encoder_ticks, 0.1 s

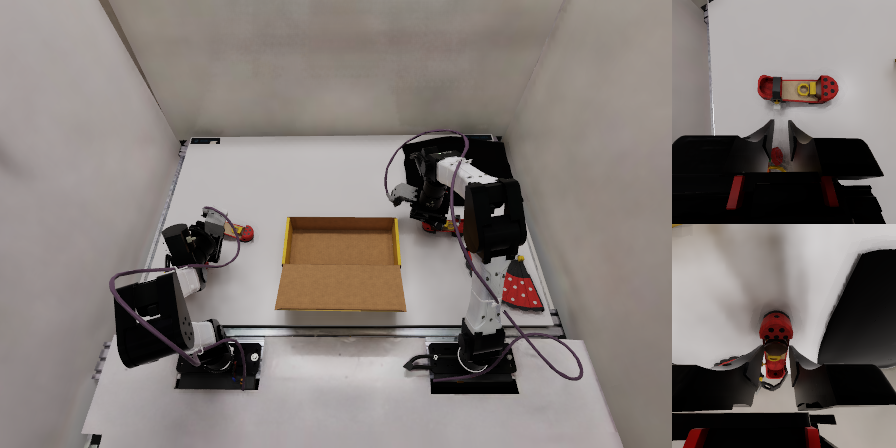R joints 10 120 89 -57 1 -68, 386 -276 41, 4 -2 -100, 98 -22 4, 36. L joints 19 74 17 26 17 29, 314 374 58, 87 -2 -49, -18 -94 -28, 24. Camera -209 2 946, 54 2 -84, 1 -100 -2
2159,3410,3055,1396,2060,1277,36,2268,2889,2237,2340,2245,2379,24

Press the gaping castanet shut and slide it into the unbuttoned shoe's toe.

2160,3417,3051,1408,2060,1279,33,2268,2889,2237,2340,2245,2379,24
